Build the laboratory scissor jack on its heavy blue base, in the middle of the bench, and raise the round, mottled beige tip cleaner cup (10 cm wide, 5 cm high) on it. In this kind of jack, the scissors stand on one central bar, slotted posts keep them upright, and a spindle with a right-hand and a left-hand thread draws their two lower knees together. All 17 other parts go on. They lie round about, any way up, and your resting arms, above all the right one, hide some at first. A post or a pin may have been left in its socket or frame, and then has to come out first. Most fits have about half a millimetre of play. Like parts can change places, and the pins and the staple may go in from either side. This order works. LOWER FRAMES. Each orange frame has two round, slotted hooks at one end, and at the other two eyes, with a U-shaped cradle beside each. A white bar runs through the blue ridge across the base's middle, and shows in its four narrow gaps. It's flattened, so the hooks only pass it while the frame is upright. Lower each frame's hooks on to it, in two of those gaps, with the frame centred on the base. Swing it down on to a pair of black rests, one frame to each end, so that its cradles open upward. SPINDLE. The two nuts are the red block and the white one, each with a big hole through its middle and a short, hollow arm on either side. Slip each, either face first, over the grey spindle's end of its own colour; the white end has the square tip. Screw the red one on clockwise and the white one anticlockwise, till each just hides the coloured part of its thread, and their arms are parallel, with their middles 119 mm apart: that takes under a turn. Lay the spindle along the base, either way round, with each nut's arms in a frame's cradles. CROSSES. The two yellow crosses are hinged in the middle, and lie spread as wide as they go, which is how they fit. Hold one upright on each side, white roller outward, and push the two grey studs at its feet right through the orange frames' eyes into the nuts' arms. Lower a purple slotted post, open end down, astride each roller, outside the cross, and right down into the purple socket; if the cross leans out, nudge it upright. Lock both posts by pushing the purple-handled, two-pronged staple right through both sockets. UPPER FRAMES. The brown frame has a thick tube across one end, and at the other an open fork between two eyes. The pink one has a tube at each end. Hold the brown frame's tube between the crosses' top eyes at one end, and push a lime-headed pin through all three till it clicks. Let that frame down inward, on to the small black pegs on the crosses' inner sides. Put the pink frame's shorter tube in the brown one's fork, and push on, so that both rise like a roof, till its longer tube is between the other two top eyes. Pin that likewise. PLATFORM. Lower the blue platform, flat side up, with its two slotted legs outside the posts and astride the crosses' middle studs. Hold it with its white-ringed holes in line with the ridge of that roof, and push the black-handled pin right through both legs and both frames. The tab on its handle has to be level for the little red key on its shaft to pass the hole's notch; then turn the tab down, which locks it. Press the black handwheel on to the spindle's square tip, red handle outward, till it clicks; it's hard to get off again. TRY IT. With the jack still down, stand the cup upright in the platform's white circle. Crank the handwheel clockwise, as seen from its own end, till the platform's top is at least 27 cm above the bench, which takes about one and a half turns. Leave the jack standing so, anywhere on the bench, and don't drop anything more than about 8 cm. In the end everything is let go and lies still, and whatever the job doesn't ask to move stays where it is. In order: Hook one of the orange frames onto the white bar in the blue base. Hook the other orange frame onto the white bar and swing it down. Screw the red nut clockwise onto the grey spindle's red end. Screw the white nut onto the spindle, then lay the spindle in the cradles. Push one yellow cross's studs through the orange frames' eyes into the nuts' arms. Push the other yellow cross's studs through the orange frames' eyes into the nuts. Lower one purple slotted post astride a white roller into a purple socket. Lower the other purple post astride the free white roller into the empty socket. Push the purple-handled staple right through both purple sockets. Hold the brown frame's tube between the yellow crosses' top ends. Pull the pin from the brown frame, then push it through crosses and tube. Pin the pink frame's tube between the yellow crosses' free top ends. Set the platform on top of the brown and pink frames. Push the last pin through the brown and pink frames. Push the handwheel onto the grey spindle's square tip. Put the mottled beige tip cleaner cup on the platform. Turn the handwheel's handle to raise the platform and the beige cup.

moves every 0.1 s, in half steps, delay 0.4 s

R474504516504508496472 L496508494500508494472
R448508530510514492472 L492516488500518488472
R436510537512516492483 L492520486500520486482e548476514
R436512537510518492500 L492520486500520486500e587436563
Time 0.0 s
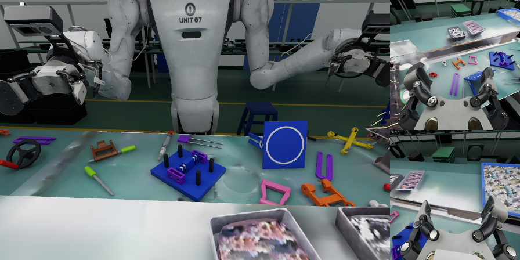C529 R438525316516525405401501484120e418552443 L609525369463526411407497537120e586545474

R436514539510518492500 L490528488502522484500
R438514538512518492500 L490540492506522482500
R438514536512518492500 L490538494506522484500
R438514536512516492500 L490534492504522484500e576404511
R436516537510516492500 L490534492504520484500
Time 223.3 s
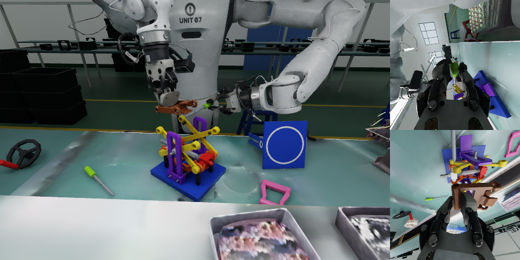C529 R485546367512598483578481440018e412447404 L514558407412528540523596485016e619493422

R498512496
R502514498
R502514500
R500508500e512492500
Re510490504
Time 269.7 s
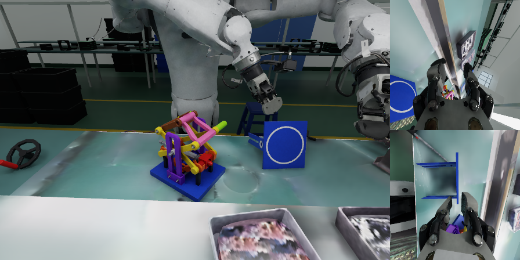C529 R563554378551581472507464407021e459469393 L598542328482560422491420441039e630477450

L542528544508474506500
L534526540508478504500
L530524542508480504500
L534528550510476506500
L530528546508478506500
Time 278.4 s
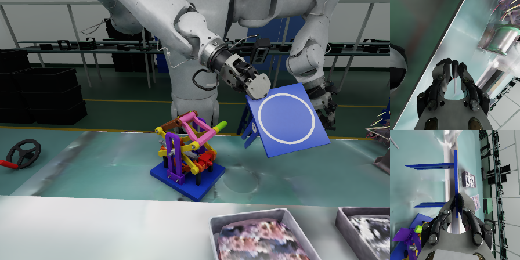C529 R543530349569543441495422437006e434457394 L627575399546582467546446430016e629476477

R442456488478486494495 L500476476492516480490
R444462486480490496495 L496480480492514482490
R444464492480488496495 L494478478492516484490
R440462498478484494495e436498527 L494474476492518482490
R444468496482488496495e442500524 L496478478494514482490
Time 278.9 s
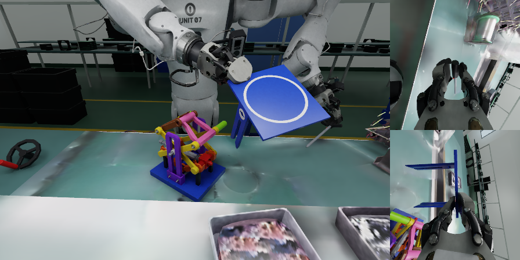C529 R530519345577527442496411454006e421453397 L627569393554571454525434429016e629476475

R442472500482486496495 L492478480492514482490
R438470510480480496495 L490472474490516480490
R442476504484486498495 L492478482494512484490
R444478508484486498495 L490476480492514484490
R438478518482480496495 L488470476490518480490
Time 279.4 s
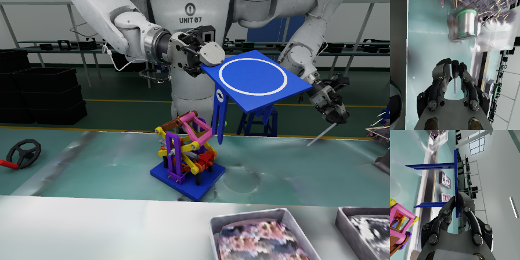C529 R516511346586514450498404471006e407452404 L626562386557556441503426433016e630476472

R444482512486484498495 L488476482492514484490
R444486514488482498495 L488476482492512482490
R440486526484476498495 L484468478490516478490
R446492518488484498495 L486476482494514484490
R448496522490482498495e462524526 L488476484494512482490
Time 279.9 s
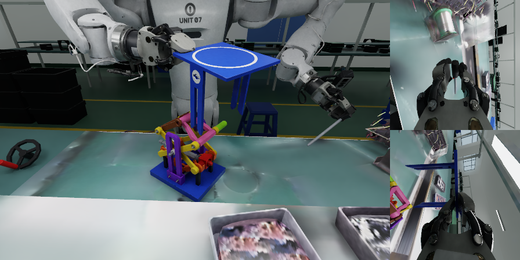C529 R502507350593506463501401485006e395453411 L624555381557542429482422440016e630477470

R444498534486476498495e460530526 L484466480490514478490
R450498524490482496495 L484476484492512484490
R470522514494488498495 L482472484490514480490
R480546510496492498495 L476460478486518474490
R490536506 L470460480486520472490
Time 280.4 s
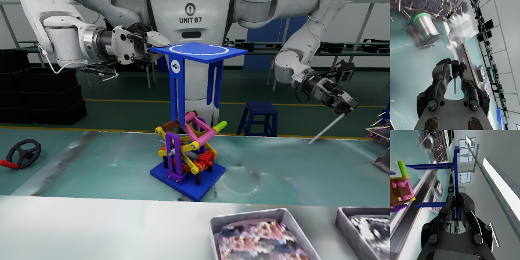C529 R488506358599502484502400497006e387458417 L620547375553525419460422451016e630478467

R498512502 L468458482486518472490
R502496500e492510506 L466460484484518472490
R500494500e490512508 L464460484484520472490
R500492498 L462462486486518472490
L462460488484518472490
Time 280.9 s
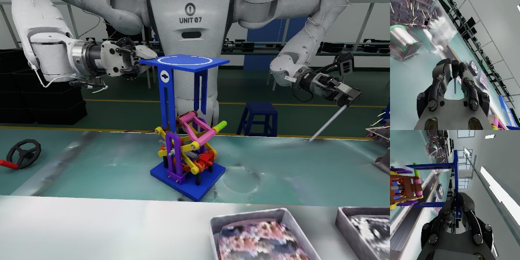C529 R483513361599501490501400500006e384463417 L613536371542503410437429468016e631479464

L458462490482518472490
L458464494482516472490
L454466496484518472490
L454466498484518472490
Re490512506 L454468500482518472490
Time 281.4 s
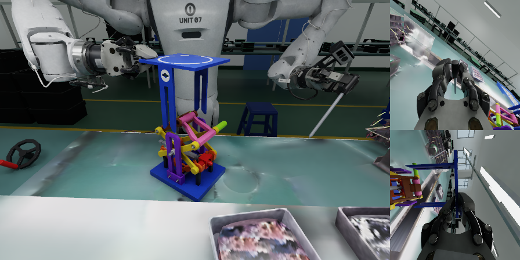C529 R484512361599500490500400500006e383464417 L602525367524479405417445492016e631480461

Re490512506 L452470502482518472490
L452470504482518472490
L450472506480518474490
L450472506480516474490
L448474508480516474490
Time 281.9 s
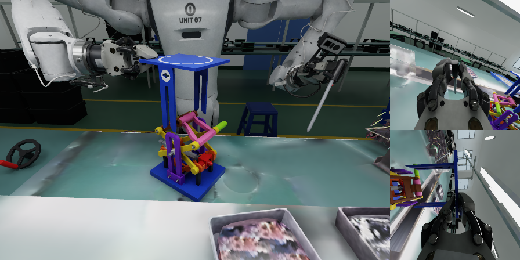C529 R484512361600500490500400500006e382465418 L589516368499460408406469514016e631481459

L450476512478518474490
L450480514478518472490
L450482514480518472490
L450484516480518474490
L452486518478516474490
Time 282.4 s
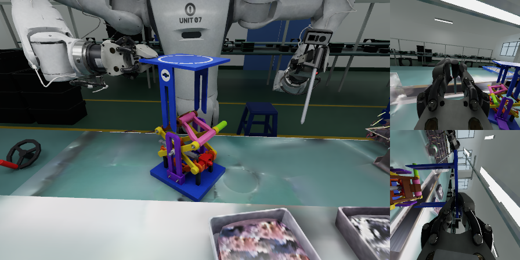C529 R484512361600500490500400500006e382465418 L575510371473447419406497533016e631482457

L450488520478518474490
L452492522478518474490
Re494508504 L454494522478518476490
Re494508506 L454498524478518476490
L456498524478518474490
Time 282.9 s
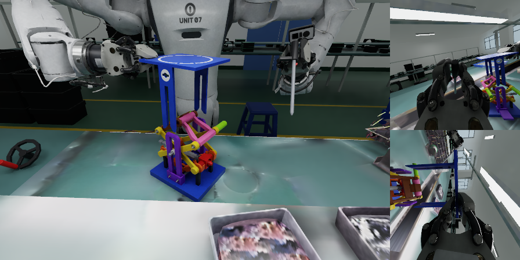C529 R484512361600500490500400500006e382466418 L561507377447444437416527547016e631482456

L458502524478518474490
L460504526478518476490
L462508526478518476490
L462508526478518476490
L464512526478518474490e500506502
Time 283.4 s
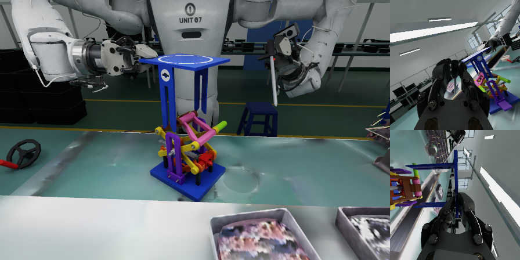C529 R484512361600500490500400500006e381467419 L549507384425448459434554552016e630482454

L466514528478518476490e500506502
L472518528480518476490
L474522528480520476490
L476522526478520476490
L476522524478518476490
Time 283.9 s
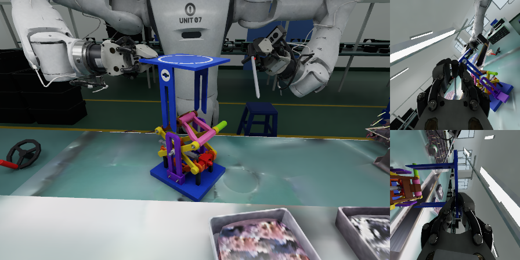C529 R484512361600500490500400500006e381467419 L539511393409462483458577548016e630482453

L478522524478518476490
L480522524478520476490
L482524524478520476490
L484526522478520476490
L488526520478520476490
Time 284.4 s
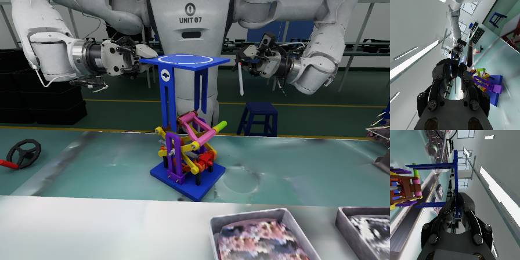C529 R484512361600500490500400500006e381467419 L533518400402483505486592537016e630482452

L490526518478520478490
L494528518478520478490
L496528516478522476490
L498528512478520476490
L500528510478520476490
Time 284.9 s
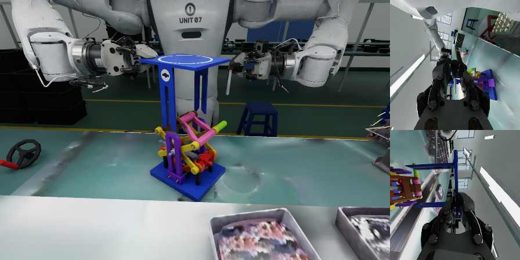C529 R484512361600500490500400500006e381467419 L530527407403508525513597519016e630482449

L502528508478520476490
L504528508478522478490e496512484
L506528504478522476490e496512484
L508528502480520476490
L510524500480518480490
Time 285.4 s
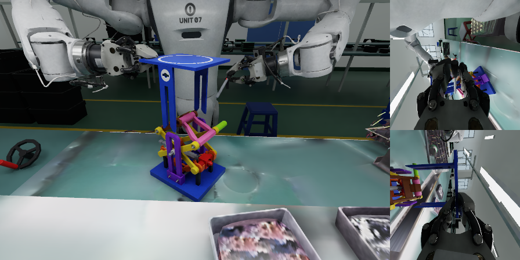C529 R484512361600500490500400500006e381467419 L530536410414536537537593495016e629483446

L508518498482516482490
L506514498486514486490
L504510496488510490490
L504510494492508492490
L502508494492508492490
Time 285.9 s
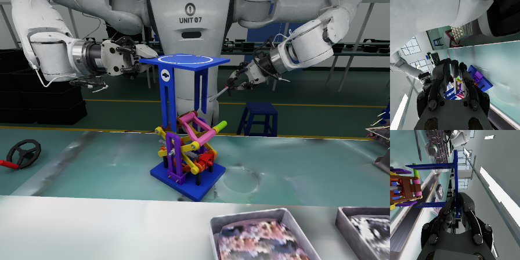C529 R484512361600500490500400500006e381467419 L534544410431559542552581472016e628484441

L502508492492506492490
L502508492492506492490
L502508494492506494490
L500502498496504496490
hold
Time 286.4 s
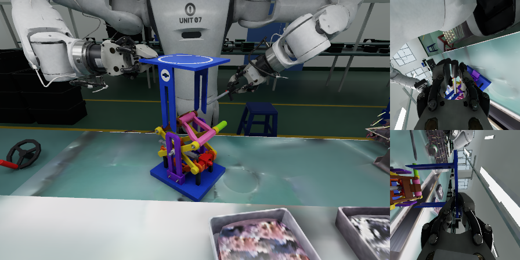C529 R484512361600500490500400500006e381467419 L535547409439568542556574462016e627484438

hold
hold
hold
hold
hold
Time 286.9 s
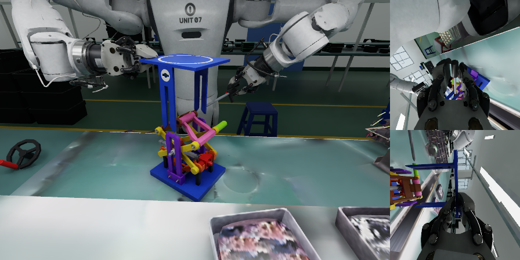C529 R484512361600500490500400500006e381467419 L535547409443571541557571458016e627484437

hold
L498502496
R502502500 L494506494
R502504500500502498495 L494508490
R502504500 L494510492
R502504502 L496510494
L498506498
R502504500
R502508500
R500512500
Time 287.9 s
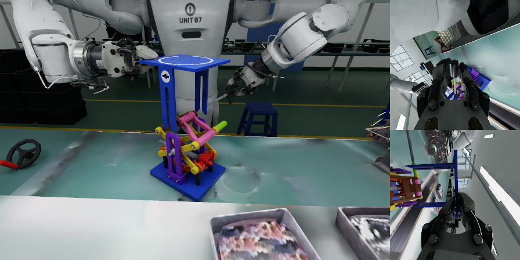C529 R484513361599500489500400500006e381467418 L533549407443571541557570458016e626485435

R500514500
R500514500e496514500
R500510500e494514502
R500508498
R500512498
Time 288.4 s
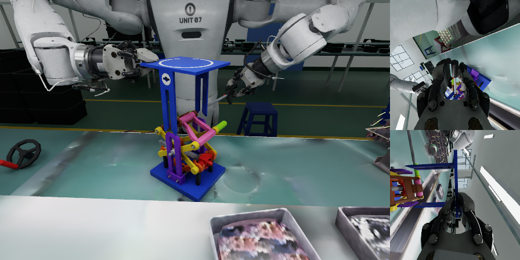C529 R484514361599499489499400500006e381468418 L533549407443571541557570458016e626485434

R500514498
R500514500
R500510500 Le498490496
R500510500 Le498490496
R502512500
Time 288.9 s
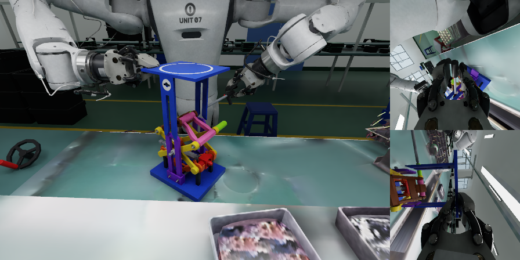C529 R484517361599500489500400500006e381471417 L533549407443571541557570458016e626485434

R502516500e496518500
R500516500e494520502
R498510498
R500510498
R500510500
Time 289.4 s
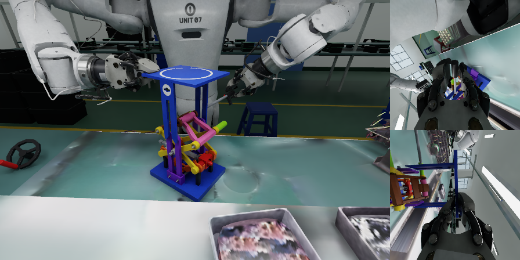C529 R484520361599500490500400500006e382472416 L533549407443571541557570458016e626484434

R500512500
R500514500
R500512500
R500512500e496516502
R500512500e496518502
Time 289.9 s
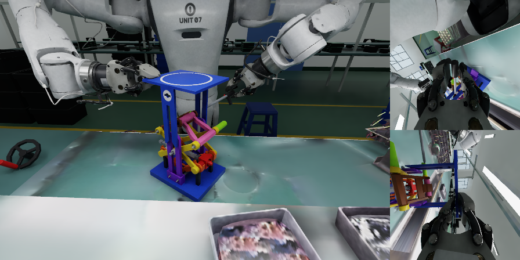C529 R484523361599499489499400500006e381475416 L533549407443571541557570458016e626484434

R500512498
R500514498
R500510500
R502510500
R502512500
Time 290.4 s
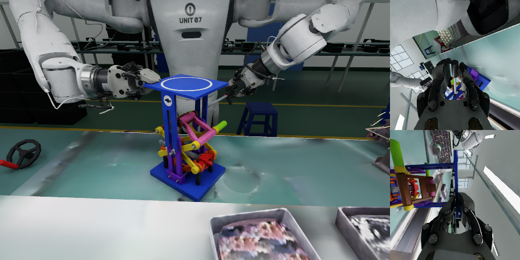C529 R484526361599500489500400500006e381477415 L533549407443571541557570458016e626484434

R500514500 Le498490496
R500514500 Le498490494
R502510500
R502510500
R500512500
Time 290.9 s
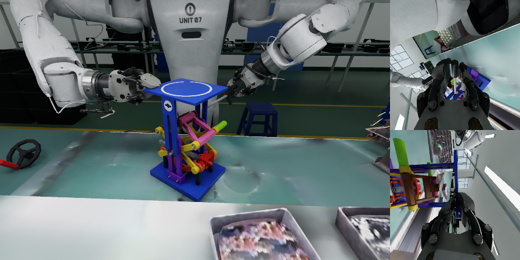C529 R484529361599500489500400500006e382479414 L533549407443571541557571458016e626484434

R500514500
R500514500
R502512500
R502512500
R500512500
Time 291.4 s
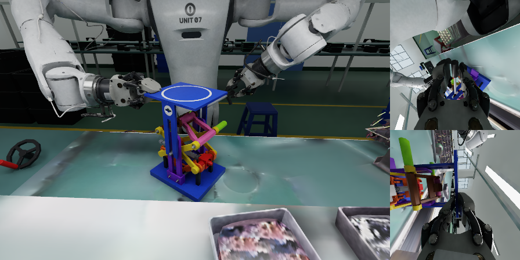C529 R484532361599499489499400500006e383480413 L533549407443571541557570458016e626483434

R500514500
R502514500
R502510502
R500510500
R500512500
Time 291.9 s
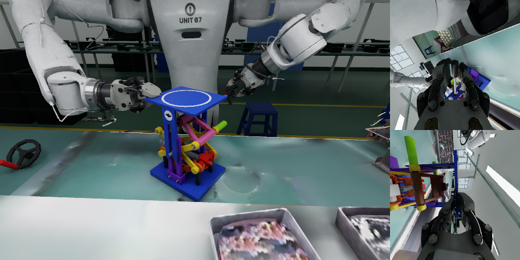C529 R484535361599500489500400500006e383481412 L533549407443571541557570458016e626482434

R502514502
R502514502
R502512500
R500510500
R500512500
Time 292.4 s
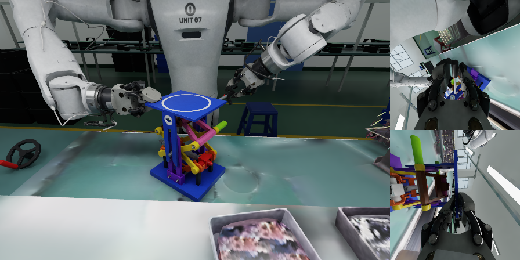C529 R484537361599500489500400500006e384483411 L533549407443571541557570458016e626482434

R502512500
R502514502
R502510502 Le498490496
R502506502 Le498490496
hold
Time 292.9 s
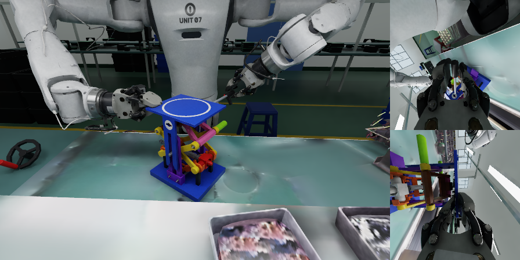C529 R484540360599500489500400500006e385484410 L533549407443571541557570458016e626482434

hold
hold
hold
hold
hold
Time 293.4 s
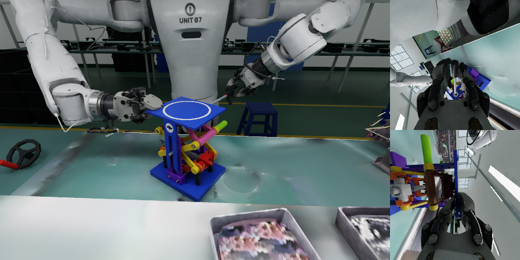C529 R484542361599500489500400500006e386485409 L533549407443571541557571458016e626481433

hold
R500498500 L498498496502500502490
R500498500502502498495 L496498494
L498500494
L498500496
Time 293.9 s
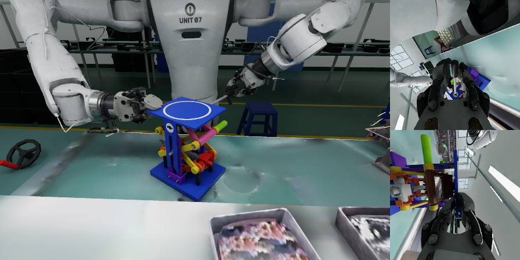C529 R484542361599500489500400500006e386485409 L533549407443571541557570458016e625481433

L496500494
L494500492
L496500492
L494498492
L494498490
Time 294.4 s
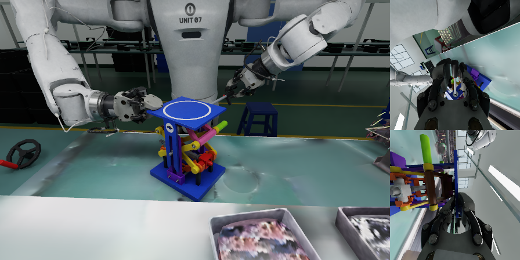C529 R484542361599499489499400499006e386485409 L532549406442570542557571459016e625481431

L494500490
L494500490
L492498490
L494498490
L494498490
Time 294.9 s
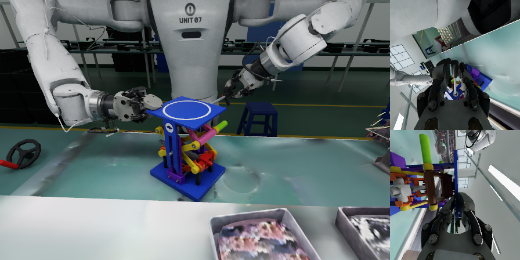C529 R484542361599499488499400499006e386485410 L531549404443570542557571459016e624482429

L494500488
L496500492
L494500492496500494490
L492500490492500488490
L494498490492500490490
